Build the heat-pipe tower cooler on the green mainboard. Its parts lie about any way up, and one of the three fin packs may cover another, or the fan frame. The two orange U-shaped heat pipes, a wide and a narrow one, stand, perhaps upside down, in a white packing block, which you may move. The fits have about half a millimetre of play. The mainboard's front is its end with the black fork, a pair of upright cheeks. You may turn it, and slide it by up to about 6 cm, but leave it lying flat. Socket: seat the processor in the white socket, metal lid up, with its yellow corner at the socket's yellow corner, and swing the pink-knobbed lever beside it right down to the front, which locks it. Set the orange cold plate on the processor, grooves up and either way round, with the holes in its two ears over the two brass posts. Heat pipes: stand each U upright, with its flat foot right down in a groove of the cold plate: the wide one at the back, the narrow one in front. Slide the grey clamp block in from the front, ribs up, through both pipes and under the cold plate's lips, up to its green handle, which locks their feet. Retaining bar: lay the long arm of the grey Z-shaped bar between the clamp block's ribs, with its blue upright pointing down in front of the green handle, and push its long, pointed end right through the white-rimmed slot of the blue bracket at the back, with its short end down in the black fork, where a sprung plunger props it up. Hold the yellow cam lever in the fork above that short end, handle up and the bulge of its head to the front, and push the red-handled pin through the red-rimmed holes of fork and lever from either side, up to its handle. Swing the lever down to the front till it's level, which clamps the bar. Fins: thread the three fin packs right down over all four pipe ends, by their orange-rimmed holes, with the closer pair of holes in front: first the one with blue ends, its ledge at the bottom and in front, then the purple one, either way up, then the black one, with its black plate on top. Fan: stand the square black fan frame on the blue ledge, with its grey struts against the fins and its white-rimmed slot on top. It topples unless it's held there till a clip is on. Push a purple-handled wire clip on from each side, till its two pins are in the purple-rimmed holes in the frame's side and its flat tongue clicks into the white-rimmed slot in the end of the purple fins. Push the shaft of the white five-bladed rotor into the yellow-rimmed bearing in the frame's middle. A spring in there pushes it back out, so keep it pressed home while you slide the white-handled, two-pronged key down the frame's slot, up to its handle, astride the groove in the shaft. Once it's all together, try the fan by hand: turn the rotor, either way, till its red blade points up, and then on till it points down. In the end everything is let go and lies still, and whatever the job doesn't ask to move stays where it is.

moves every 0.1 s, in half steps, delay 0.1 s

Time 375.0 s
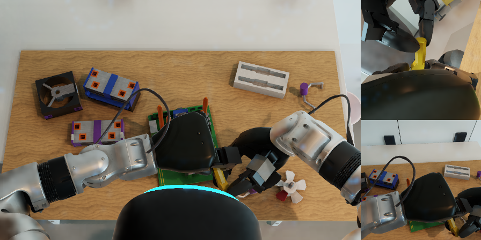C568 R516686299429506430457575550034e565646282 L512678306547588504588453504012e437654285

R502500499500500500507 L497502502
R503500500500500500506 L497502502
R501500502500502500505 L497502502
R500500500500500500505
R507500505500500500505
R513500510499500498505
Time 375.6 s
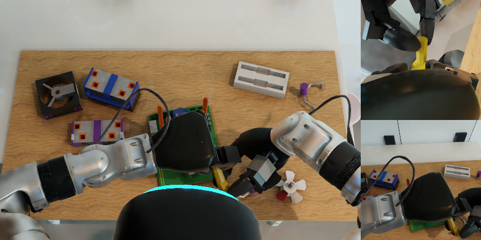C568 R516686299429506430457575550036e565646282 L512678307546589505588454505012e437654285

R521500519499500498505
R524500524502500499505
R524500524502500499505
R514500514500500500505
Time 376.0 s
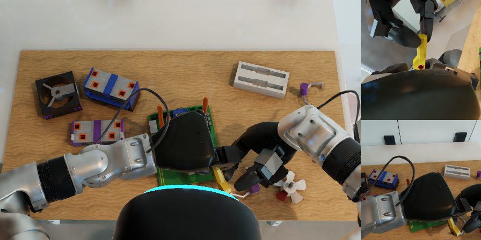C568 R519686302428505430457575550036e565645282 L512678307546589505588454505012e437654285

R513500513
R510498513
R510498513
R510500513
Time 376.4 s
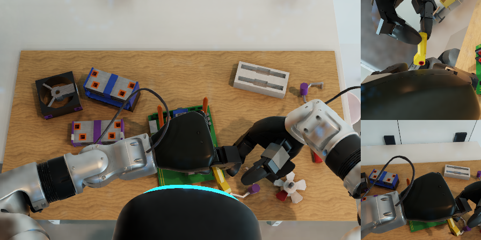C568 R522686304428505431457575550036e565645283 L512678307546589505589454505012e437654285

R510500513
R510500513
R506498508
R501500504
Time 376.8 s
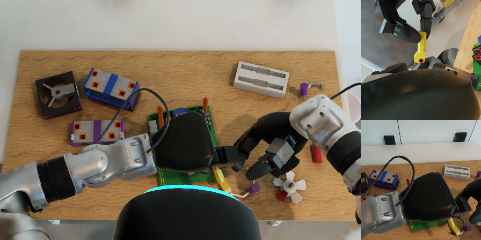C568 R524686306428505431457575550036e564645283 L512678307546589505589454505012e437654285

hold
hold
hold
hold
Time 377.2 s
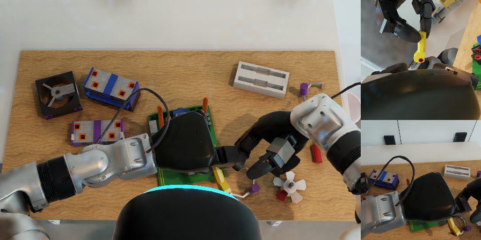C568 R524686306428505431457575550036e564645283 L512678307546589505589454505012e437654285

hold
hold
hold
R510498510
R521498519
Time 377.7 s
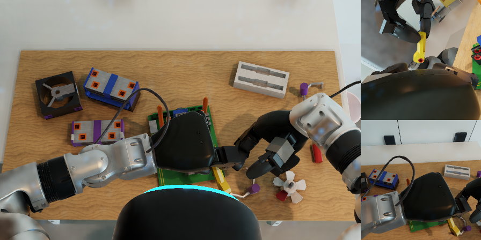C568 R524685306429505430457575550036e564644284 L512678307546589505589454505012e437654285

R541512529506498485500
R558528531512496470500
R545524521510498474500
R542528515512498473509
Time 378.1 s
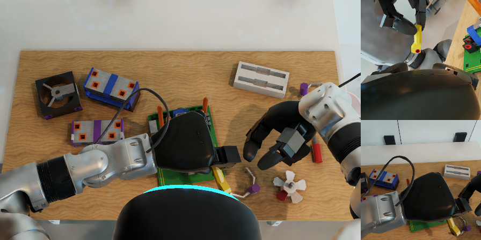C568 R531688312431517430465577553036e562643286 L512678307546589505589454505012e437654285

R544534513514496466509
R552542514518496458508
R555544515518496455507
R552542514518496458506
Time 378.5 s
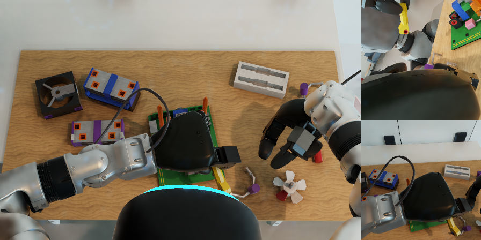C568 R538695314438536430479578559040e562643286 L512678307546589505589454505012e437654285

R554540516519496457505
R552536517519496457505
R553534519521496455505
R552526523521494455505
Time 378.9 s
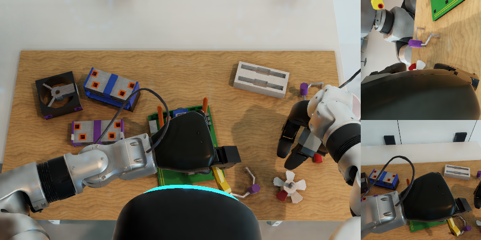C568 R547701316452558434496574568041e561643287 L512678307546589505589454505012e437654285

R551520526522494457505
R550514527523494458505
R549510530525492457500
R546504532526492459500
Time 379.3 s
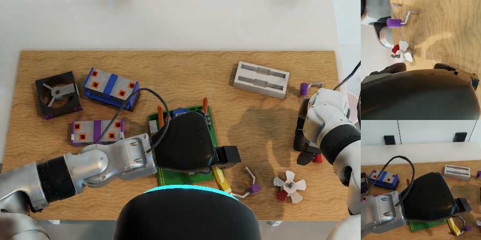C568 R555704321470576442510563577041e560644287 L512678307546589505589454505012e437654285

R547498534526492459500
R547494537527492460500
R546490538529492459500
R543484538529492459500
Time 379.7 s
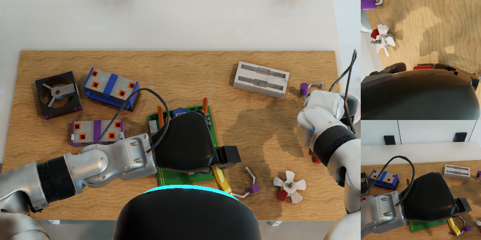C568 R562704327491588454518547586041e559644288 L512678307546589505589454505012e437654285

R540480537530492461500
R534474539531492462500
R532468541534492463500
R527462540534492463500
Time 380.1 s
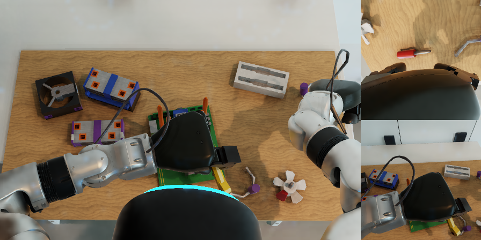C568 R567701333512595470522527594041e558645289 L512678307546589505589454505012e437654285

R524458543535492464500
R520454541537494466500
R518448539538496467500
R516444536539498469500
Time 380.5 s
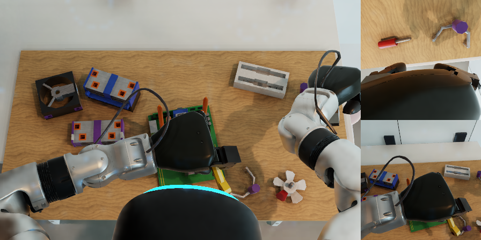C568 R570694340530595491521503598041e556646289 L512678307546589505589454505012e437654285

R513440536540500470500
R509436531542502472500
R508432527543504473500
R511430520545508477500
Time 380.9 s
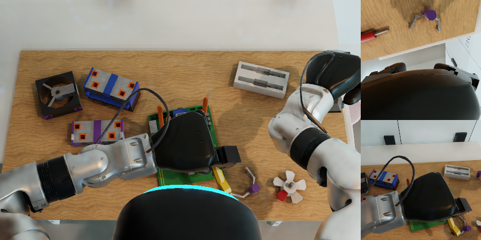C568 R571685346544589512520477595041e554646290 L512678307546589505589454505012e437654285

R508430514545510479500
R511434504544514485500
R512438496544518491500
R513448487542524498500
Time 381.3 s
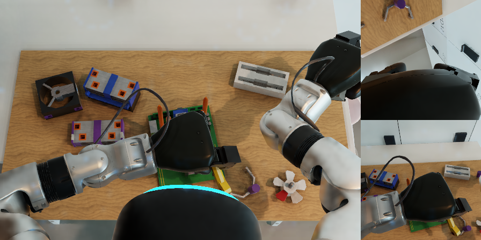C568 R572675348552581528524455586041e552648290 L512678307546589505589454505012e437654285

R515452483540526502500
R521458478538530506500
R526466472535532508500
R522482467530532515500
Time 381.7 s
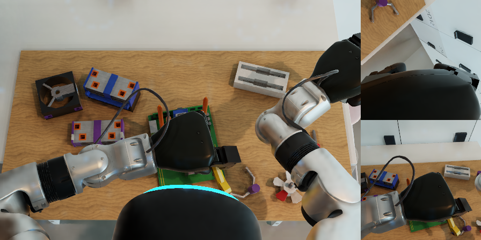C568 R574670344553577536542439568041e549655287 L512678307546589505589454505012e437654285

R523492464525534518500
R517508463520532522500
R513518462516532523500
R509528460513530526500
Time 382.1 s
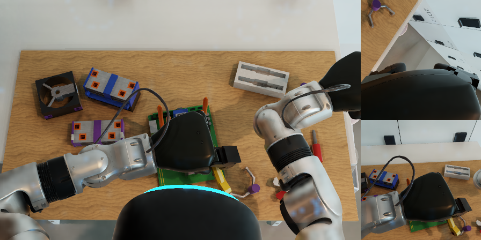C568 R576672338547581535563441550041e543660286 L512678307546589505589454505012e437654285

R509530460511530527500
R502534460510530528500
R493536462508528529500
R487538462505526529500
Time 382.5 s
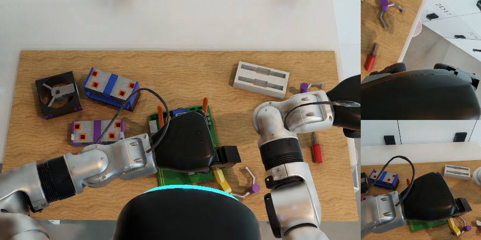C568 R575680331534589531583456535041e537662285 L512678307546589505589454505012e437654285

R484538461504526527500
R477542465502524529500
R473544466501524530500
R472542468501524530500
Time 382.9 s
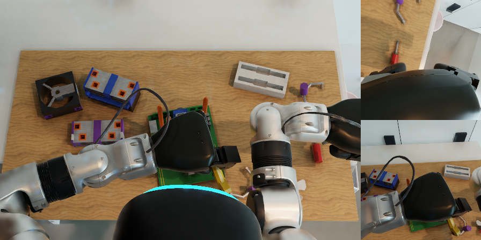C568 R571689324520594527594474522041e532663284 L512678307546589505589454505012e437654285

R472540471502522529500
R485524481502514516500
R488524492503510510500
R490526497503506507500
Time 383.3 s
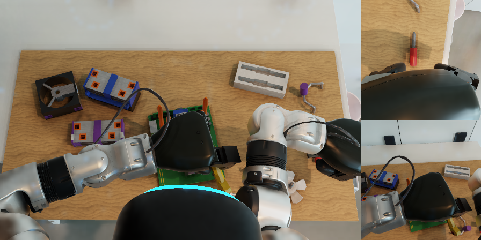C568 R566697319506597524599492509041e528663284 L512678307546589505589454505012e437654285

R486530501503506510500
R490524503503504507500
R493518503504502505500
R495512504501500502500e484490505
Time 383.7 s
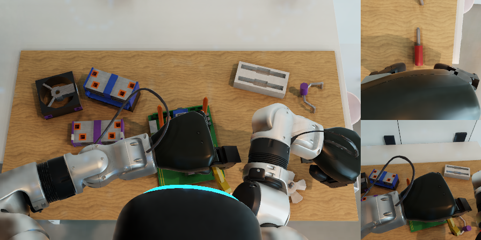C568 R564704317499597524600501503041e526661285 L512678307546589505589454505012e437654285

R499506508e483486508
R506504508501496492500
R511506507501496492500
R507506512502496493500
